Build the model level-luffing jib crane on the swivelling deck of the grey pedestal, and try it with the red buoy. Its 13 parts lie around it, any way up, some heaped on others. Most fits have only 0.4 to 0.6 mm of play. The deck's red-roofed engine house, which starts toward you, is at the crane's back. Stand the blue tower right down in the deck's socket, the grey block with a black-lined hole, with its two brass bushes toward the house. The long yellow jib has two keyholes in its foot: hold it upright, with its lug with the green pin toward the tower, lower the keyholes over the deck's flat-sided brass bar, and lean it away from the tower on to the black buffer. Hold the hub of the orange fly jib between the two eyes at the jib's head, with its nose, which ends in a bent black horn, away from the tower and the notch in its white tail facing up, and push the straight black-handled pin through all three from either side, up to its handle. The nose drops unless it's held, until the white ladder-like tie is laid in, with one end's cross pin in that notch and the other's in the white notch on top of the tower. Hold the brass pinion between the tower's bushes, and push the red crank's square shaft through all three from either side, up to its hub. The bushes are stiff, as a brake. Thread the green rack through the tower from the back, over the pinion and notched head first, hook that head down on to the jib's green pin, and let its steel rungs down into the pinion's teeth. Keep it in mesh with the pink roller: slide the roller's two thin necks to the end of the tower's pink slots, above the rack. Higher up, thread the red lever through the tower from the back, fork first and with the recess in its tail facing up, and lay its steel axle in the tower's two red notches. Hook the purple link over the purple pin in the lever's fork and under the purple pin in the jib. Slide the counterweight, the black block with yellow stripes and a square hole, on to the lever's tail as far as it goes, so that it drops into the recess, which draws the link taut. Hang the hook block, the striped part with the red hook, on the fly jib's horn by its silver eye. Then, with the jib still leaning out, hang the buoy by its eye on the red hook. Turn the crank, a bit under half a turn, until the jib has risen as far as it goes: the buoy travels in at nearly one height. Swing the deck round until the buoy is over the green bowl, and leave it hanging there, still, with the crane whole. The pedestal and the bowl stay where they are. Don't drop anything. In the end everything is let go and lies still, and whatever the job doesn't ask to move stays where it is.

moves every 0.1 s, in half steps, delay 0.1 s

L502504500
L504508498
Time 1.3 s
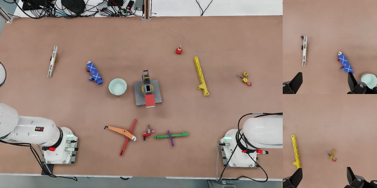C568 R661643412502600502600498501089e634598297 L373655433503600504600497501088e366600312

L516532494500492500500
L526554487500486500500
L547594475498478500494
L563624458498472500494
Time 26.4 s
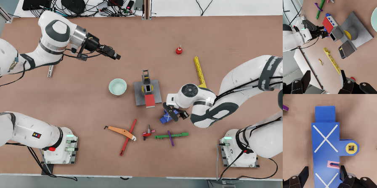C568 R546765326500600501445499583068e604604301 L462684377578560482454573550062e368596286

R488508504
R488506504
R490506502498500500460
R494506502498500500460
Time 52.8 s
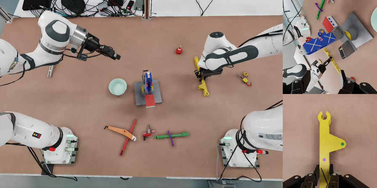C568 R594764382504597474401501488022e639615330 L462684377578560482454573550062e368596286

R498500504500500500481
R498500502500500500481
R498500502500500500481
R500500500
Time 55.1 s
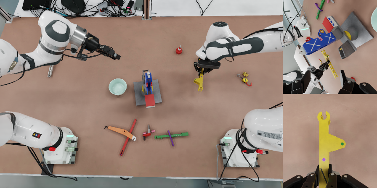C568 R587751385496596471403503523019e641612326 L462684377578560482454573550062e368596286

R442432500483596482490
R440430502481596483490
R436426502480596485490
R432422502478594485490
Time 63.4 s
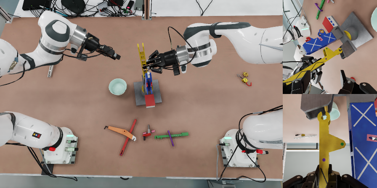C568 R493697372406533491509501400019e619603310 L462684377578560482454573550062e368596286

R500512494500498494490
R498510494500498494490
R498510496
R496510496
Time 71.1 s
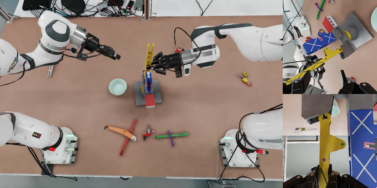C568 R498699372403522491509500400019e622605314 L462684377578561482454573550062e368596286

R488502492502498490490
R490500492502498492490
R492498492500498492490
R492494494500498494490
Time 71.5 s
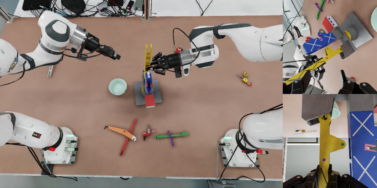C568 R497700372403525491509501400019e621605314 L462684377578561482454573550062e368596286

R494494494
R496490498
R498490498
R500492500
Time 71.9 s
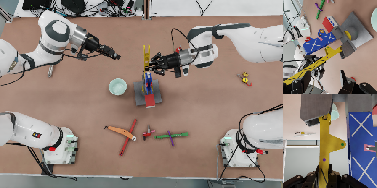C568 R496700372404527491510501400019e621604313 L462684377578561482454573550062e368596286

R500494500
R500496500
hold
hold
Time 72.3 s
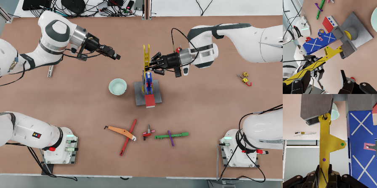C568 R496700371404528491510501400019e620604312 L462684377578561482454573550062e368596286

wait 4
R500500500
R500504500
R500508498
R500510498502500500490
R500516498
R500520498
R500526498
R500530498
R500534498
R500536500
R498534500
R498534502
R498534502
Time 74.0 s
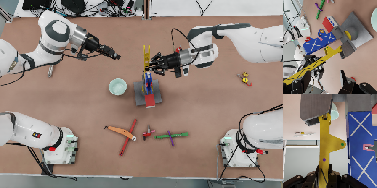C568 R496700371404527491510501401019e620604313 L462684377578561482454573550062e368596286

R498534502
R498534502
R498534502
R498532502
R498524502
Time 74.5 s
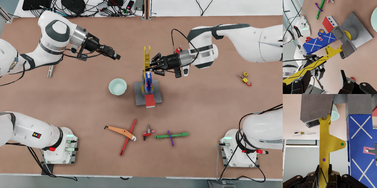C568 R496702371404527491510502401019e621605314 L462684377578561482454573550062e368596286

R496512502
R496500504
hold
hold
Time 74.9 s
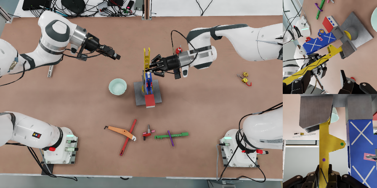C568 R496704371404526490510501401019e621606317 L462684377578561482454573550062e368596286

hold
R498500504498502498490
R498500506496502498490
R496498514486502496490
R497498524474500497490
R495500532464500495490
R495502538458500495490
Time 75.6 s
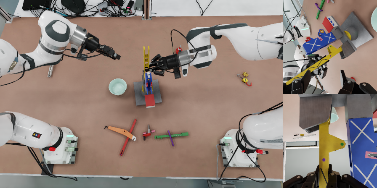C568 R496704373404527489510495401019e622607319 L462684377578561482454573550062e368596286

R493504540456500495490
R493506540456498495490
R493508538456498495490
R495510538456498495490
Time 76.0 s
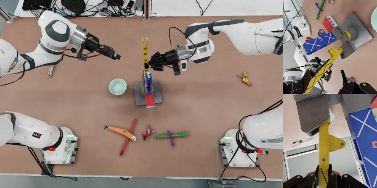C568 R495705378405526484509474404019e623611325 L462684377578561482454573550062e368596286

R495512536456498495490
R495514536458498495490
R495516534458498495490
R495516532460496495490
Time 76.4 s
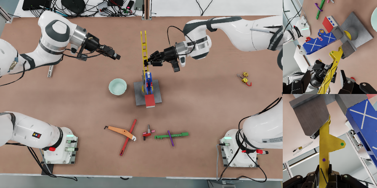C568 R495707384405524479507454412019e623616332 L462684377578561482454573550062e368596286

R495510524470496497490
R497510520474496497490
R496510516476496497490
R498508514478496497490
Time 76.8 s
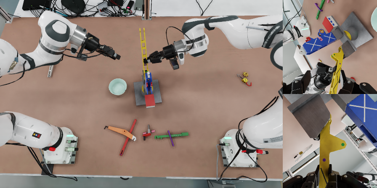C568 R494710388405521476507440421019e623622338 L462684377578561482454573550062e368596286

R498508512478496497490
R498506512478496497490
R498502508484496496490
R498502506486494496490
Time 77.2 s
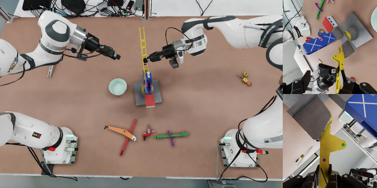C568 R494712390405519474506431428019e623625341 L462684377578561482454573550062e368596286

R498500504488494496490
R500498502492494496490
R500496500494496496490
R500496502494496496490
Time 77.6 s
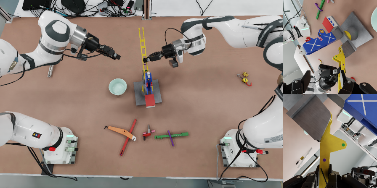C568 R494713391406518472506428431019e623627342 L462684377578561482454573550062e368596286

R502496502494496496490
R502496502494496496490
R502496502494496496490
R502496502494498496490
R502496502494498496490
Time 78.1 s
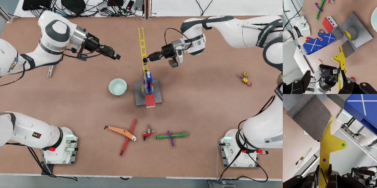C568 R493713391406518472507428431019e623627342 L462684377578561482454573550062e368596286

R502496502494498496490
R502496502494498496490
R500496502498498498490
R500498500500500500490
R500498502500500500514
R502498502500500500508
R502498502500500500508
R502494502
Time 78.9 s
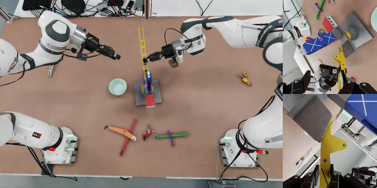C568 R493714391406518472506427432028e622628343 L462684377578561482454573550062e368596286

R500484502
R502484504
R502484504
R502484504
R502484504
R502486504
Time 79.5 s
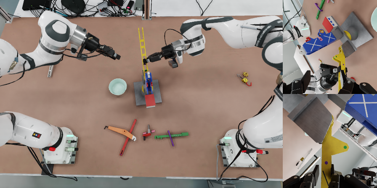C568 R493715391406518472507427432028e622628343 L462684377578561482454573550062e368596286

R502488502
R504492496
R504496494
R506498492
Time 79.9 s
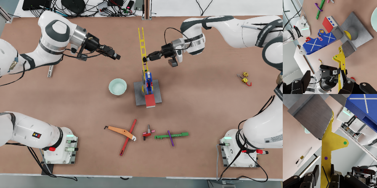C568 R493713392406517472507428431028e623628343 L462684377578561482454573550062e368596286

R506500492
R506500492
R506502492
R504502492
R504500494
R504500496
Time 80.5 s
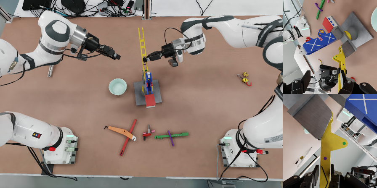C568 R493713392406518472507428431028e623628343 L462684377578561482454573550062e368596286

hold
hold
hold
hold
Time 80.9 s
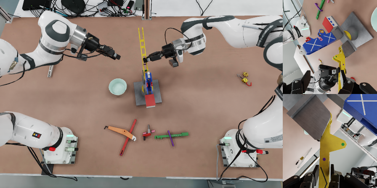C568 R494713391406518472507428431028e623627342 L462683377578561482454573550062e368596286

hold
L496502502
R502500502 L494504504504502500500
R510498504 L477512519514506502500
R520496507 L461522533524512505500
R536490513 L426538558542522511500
R551484517502498502500 L394552577557530516500
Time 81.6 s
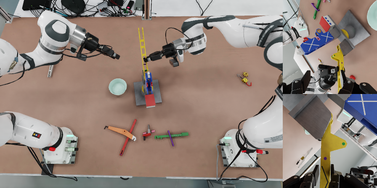C568 R495713392406519472506428431028e624627342 L460685379577562484455569557062e367596287

R559464530510496502500 L365560594567540520500
R561450542516496502500 L349564601573548524500
R554416560532492499500 L339564601573554528493
R544388575546488501500 L333562597573558532493
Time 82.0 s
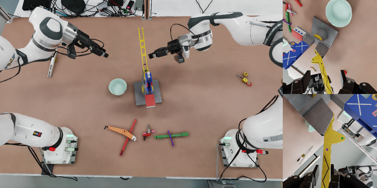C568 R503709397406520472507431428028e627624340 L442693392568573494463541583061e367596290

R539356587562484500500 L329558591569564534491
R537336591574480500500 L324554585565566536500
R541326589582476500500 L320552575561570538494
R546324583588472499500 L318552571557572540500
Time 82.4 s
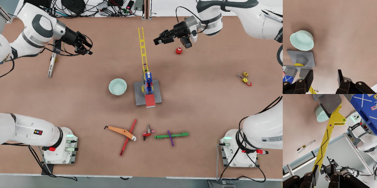C568 R510689409409530472512454412028e628618334 L416702405554584503489503599052e366597295

R552326574588470499500 L318554561551576542494
R556330566588468499500 L316554555547576545500
R558340554582470498500 L317556545541580545494
R555350544576470496500 L319556539537582547500
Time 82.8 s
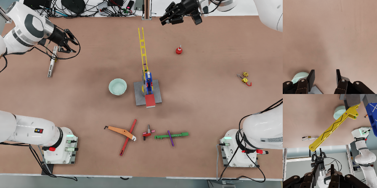C568 R518663418414545476524494403028e628612327 L390710414538592511528477593046e365597300

R551370533566474496500 L323560531533584547494
R545386527558476496500 L327562525529584547500
R537414519544480497500 L334570517523586545500
R530436515534484499500 L342576509519588545500
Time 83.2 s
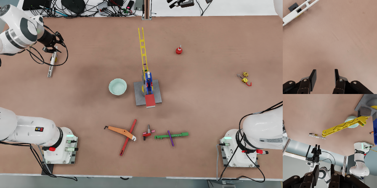C568 R525642422419556483535523409028e627609322 L364718420521596516568473568040e363598305

R520462513522486501500 L354580498515588544500
R514480512516490502500 L366584490511588542500
R510490512510492504500 L383580483509584538500
R508494510508492504500 L395576477507580536500
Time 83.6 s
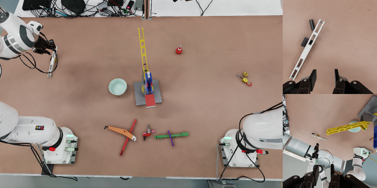C568 R528636423420559486538531413028e627608321 L343730422508598519595486529040e361601313

R506496510506492504500 L415568479505568530500
R506496510506494504500 L431564478503558526500
R506494510506494504500 L451558483501542518500
R506494510506494504500 L468556487498528512500
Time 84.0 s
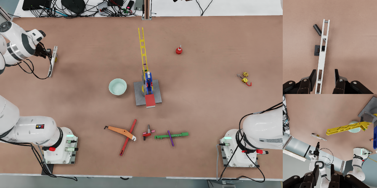C568 R528636423420559486539532413028e627608321 L332740421501598520600500496040e360604320

R504494508504494504500 L480542491498518508500
R500496508502496504500 L488530494500510504500
R494496506 L490514496500506502500
R490498504 L490504496
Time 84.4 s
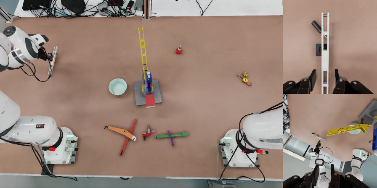C568 R530636424421559486540534415028e627608321 L329747420499598520599504488040e359606325

R490500504 L490498496
R492500504 L490498496
R496500504 L490498496
R498498504 L492498496
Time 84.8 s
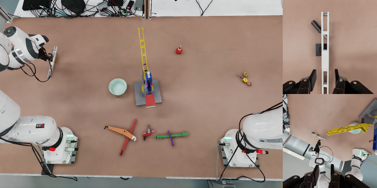C568 R529636424420558485541534415028e627609322 L329747420499598519599504488040e359606325

L496498496
hold
R500496496
R500498496 L504498498
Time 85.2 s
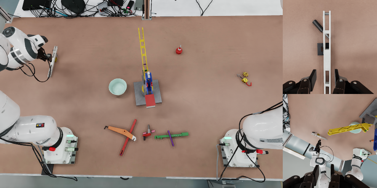C568 R529636425420558485540534415028e627609323 L328747419499598520599504487040e358606325

R500498496
hold
hold
hold
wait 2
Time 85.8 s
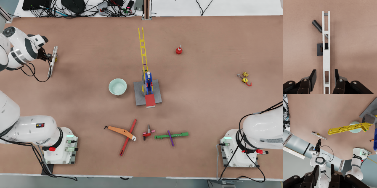C568 R529636424420557485540534415028e627609323 L328747420499598520599504487040e358606325

hold
hold
hold
hold
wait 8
